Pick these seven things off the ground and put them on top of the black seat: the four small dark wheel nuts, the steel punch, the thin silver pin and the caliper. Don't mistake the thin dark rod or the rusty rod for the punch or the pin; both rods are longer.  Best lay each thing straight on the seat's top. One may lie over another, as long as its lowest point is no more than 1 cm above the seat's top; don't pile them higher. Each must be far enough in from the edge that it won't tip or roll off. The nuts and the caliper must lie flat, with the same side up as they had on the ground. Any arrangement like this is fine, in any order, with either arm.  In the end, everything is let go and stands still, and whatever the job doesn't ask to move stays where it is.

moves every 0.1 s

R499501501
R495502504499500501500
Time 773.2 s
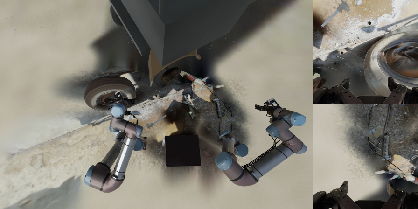C577 R714769307504588547400500509088 L445769325502587549400501503088

R489505509498501503500
R481508515497501505500
R473511521496501506500
R463514527494502507500
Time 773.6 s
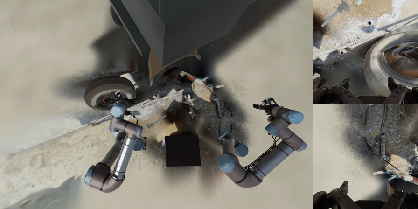C577 R710771310501589545401496510088 L445769325502587549400501503088

R453518532493502508500
R441523536491503509500
R429527538490504508500
R417531539489504508500
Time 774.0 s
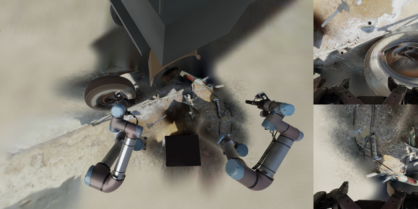C577 R697777318495592539401490513088 L445769325502587549400501503088

R405535537489505507500
R393539533489505505500
R382543527489505504500
R407533518492504502500
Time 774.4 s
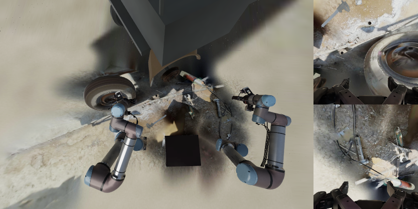C577 R676785326492595531403486517088 L445769325502587549400501503088

R400536511492504501500
R394538504493505500500
R381543496493505499500
R404534494495504499500
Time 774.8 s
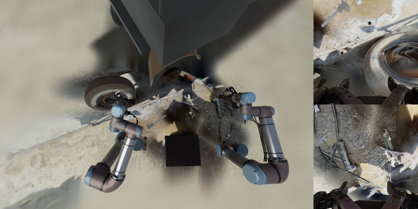C577 R648795329492597524403487522088 L445769325502587549400501503088

R399536486496504499500
R396538478497504498500
R390541470497504498500
R388543462498504497500
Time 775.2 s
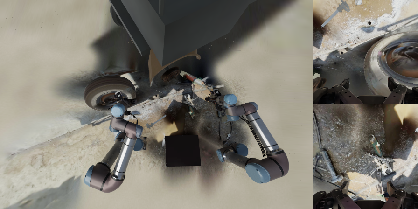C577 R623804325494598521404489526088 L445769325502587549400501503088

R393542457499504497500
R403539455500504498500
R417534456500504498500
R434528462500503499500
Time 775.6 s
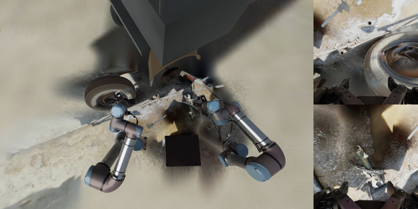C577 R599814315497598520405491529088 L445769325502587549400501503088

R452520471
R470513481
R482507489
R491503494
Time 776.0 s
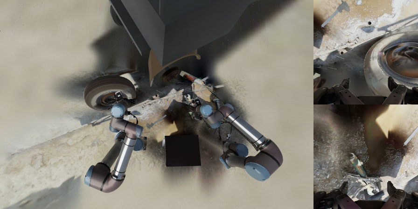C577 R590818310498598520405492531088 L445769325502587549400501503088

R495501498
R497500499
hold
hold
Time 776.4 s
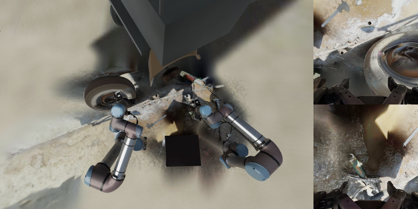C577 R589818309498598520405491531088 L445769325502587549400501503088

R495500501
R483502503499503501500
R465505504498507502500
R443510505496511503500
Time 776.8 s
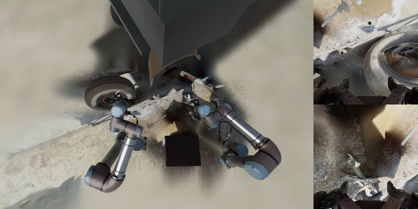C577 R585819310498598520406491533088 L445769325502587549400501503088

R419517503494515503500
R398526499493519504500
R380536492491522504500
R404532491493518503500
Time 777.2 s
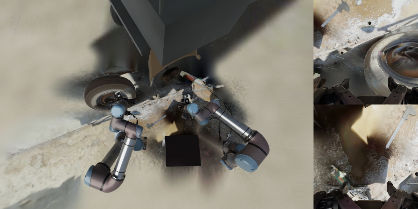C577 R563824311497599515412490547088 L445769325502587549400501503088

R396540483492520502500
R390550473492521502500
R412542476494517501500
R403552466493519501500
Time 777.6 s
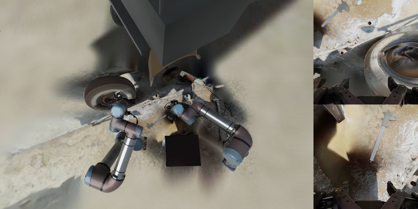C577 R538834306497599510421492561088 L445769325502587549400501503088

R401560457493520500500
R397569447492522499500
R420556455494518499500
R426558451494517499500
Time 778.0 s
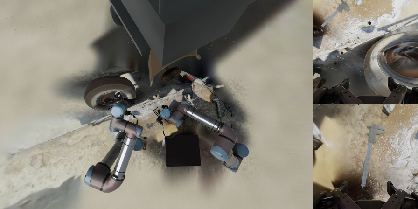C577 R515848296498600504432495574088 L445769325502587549400501503088

R435555451495516498500
R443552453495514498500
R456542461496511498500
R471529473497508499500
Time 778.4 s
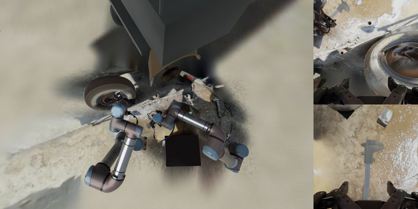C577 R500860286500600501442499581088 L445769325502587549400501503088

R484518484499505499500
R492510492
R497505496
R499503499
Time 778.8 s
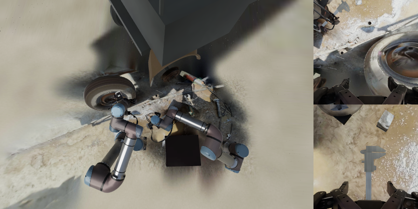C577 R497863283500600500444500583088 L445769325502587549400501503088

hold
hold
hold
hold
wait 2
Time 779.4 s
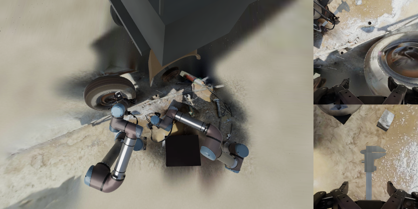C577 R497864282500600500444500583088 L445769325502587549400501503088

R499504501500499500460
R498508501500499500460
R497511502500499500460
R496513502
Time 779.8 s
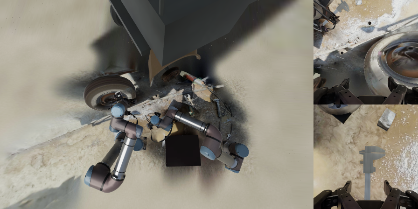C577 R497865283501600500444500583068 L445769325502587549400501503088

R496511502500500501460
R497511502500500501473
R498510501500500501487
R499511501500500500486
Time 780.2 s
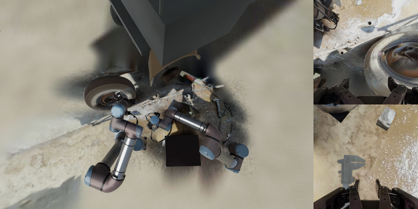C577 R496867283500600500444500583037 L445769325502587549400501503088

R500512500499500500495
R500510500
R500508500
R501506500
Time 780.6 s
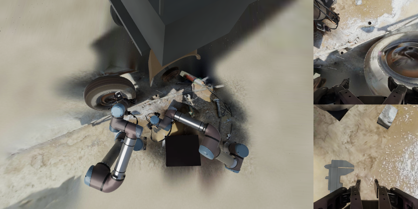C577 R496870283500600500444500583034 L445769325502587549400501503088

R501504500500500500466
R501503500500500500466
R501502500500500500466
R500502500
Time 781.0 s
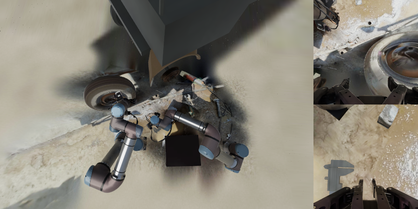C577 R496870283500600500444500583015 L445769325502587549400501503088

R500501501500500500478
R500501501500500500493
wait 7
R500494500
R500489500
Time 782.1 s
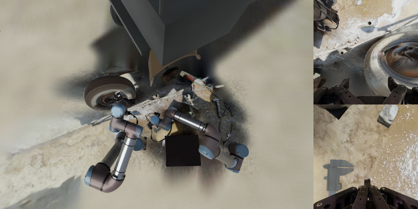C577 R496871283500600500444500583000 L445769325502587549400501503088

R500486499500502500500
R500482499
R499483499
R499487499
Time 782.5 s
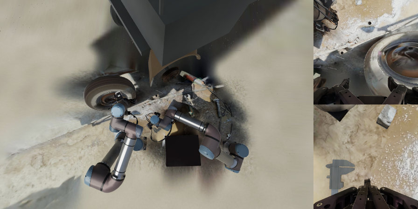C577 R496868283500600499445501583000 L445769325502587549400501503088

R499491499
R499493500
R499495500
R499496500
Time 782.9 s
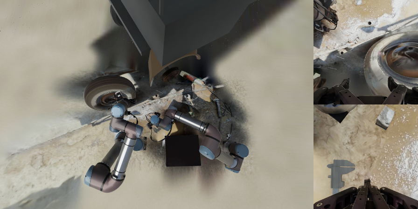C577 R496867283500600500445501584000 L445769325502587549400501503088

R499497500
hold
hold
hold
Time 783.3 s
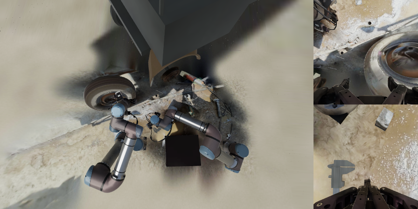C577 R496866283500600500445500584000 L445769325502587549400501503088

hold
hold
R506501496500501500534
R511501493500501500534
R516501490500501500534
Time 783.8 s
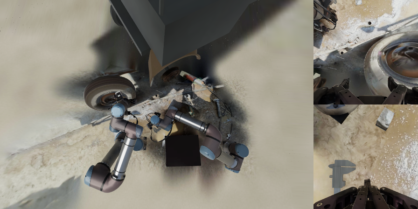C577 R497866282500600500446500584006 L445769325502587549400501503088

R519501489500500499534
R521501488500500500522
R521500487500500500507
R521500487
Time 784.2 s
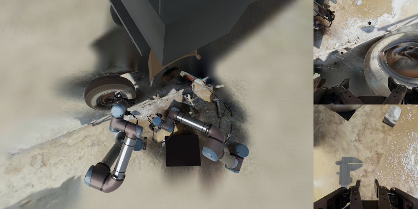C577 R501866280500600500446500584034 L445769325502587549400501503088

R520500488
R519501489
R517501490
R516501490
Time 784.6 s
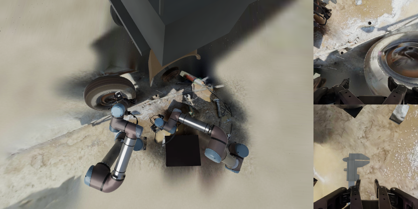C577 R506866277500600500446500584034 L445769325502587549400501503088

R515501491
R513501491
R512501492
R511501493
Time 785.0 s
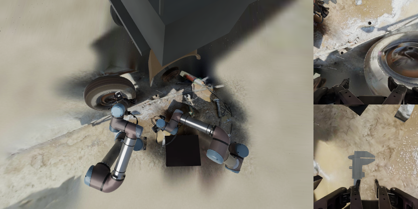C577 R509866275500600500446500584034 L445769325502587549400501503088

R510500494
R509500494
R509500495
R508501495
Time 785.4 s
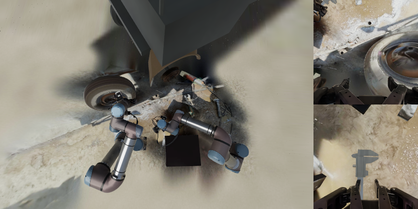C577 R511866274500600500446500584034 L445769325502587549400501503088

R507501496
R506501496
R506501497
R505501497
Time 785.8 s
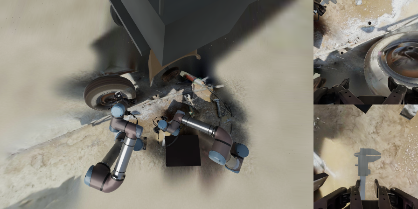C577 R513866273500600500446500584034 L445769325502587549400501503088

R505501497
R505501497
R505501497
R504501497
